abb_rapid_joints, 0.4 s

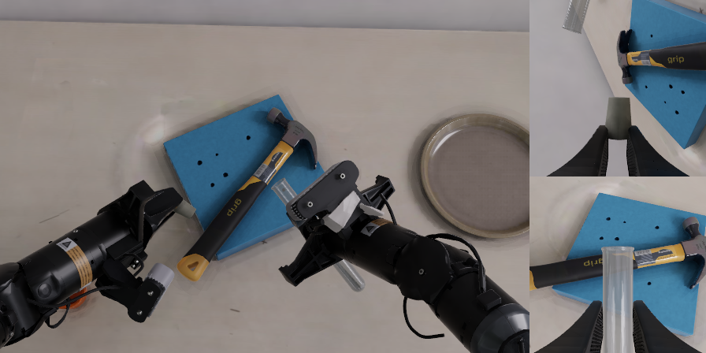R joints 20 92 -52 48 17 -59, 351 -69 156, 51 51 -69, 70 -71 -1, 19. L joints -21 88 -39 59 -24 51, 349 95 182, 65 -60 -47, -25 42 -87, 13. Camera 86 -24 886, 39 1 -92, 1 -100 0
T_ROB_R: MoveAbsJ [19.7,91.9,-52.2,47.9,16.6,-58.5], vmax, fine, tool0;
T_ROB_R: g_MoveTo 19.2;
T_ROB_L: MoveAbsJ [-20.7,88.4,-38.7,59.1,-24.4,51.0], vmax, fine, tool0;
T_ROB_L: g_MoveTo 12.6;

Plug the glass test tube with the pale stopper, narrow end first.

T_ROB_R: MoveAbsJ [27.4,91.9,-52.0,48.7,16.6,-59.4], vmax, fine, tool0;
T_ROB_R: g_MoveTo 7.8;
T_ROB_L: MoveAbsJ [-22.6,94.2,-45.0,61.8,-31.4,65.0], vmax, fine, tool0;
T_ROB_L: g_MoveTo 8.0;
